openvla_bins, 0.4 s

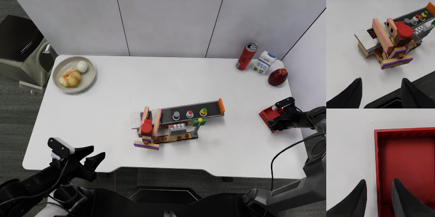R 469 56 853, -14 11 98, 91 -39 17, 25. L -201 133 599, 51 -27 82, 85 31 -43, 40. Camera 859, -1 -42 -91

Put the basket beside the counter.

127 129 138 128 128 128 61 128 128 128 128 128 128 102
